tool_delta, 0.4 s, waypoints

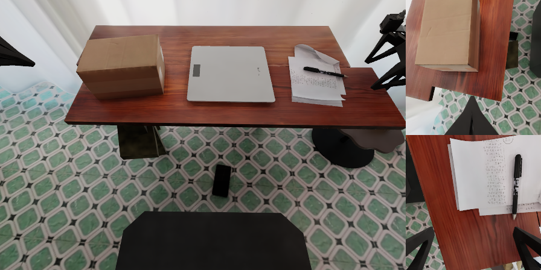R 439 329 375, -35 93 10, 28 0 96, 99. L -396 262 342, 54 78 30, 14 27 -95, 0. Base. Camera 432, -1 87 50, 100 1 0

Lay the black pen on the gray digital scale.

R500500500500500500499 B520500500
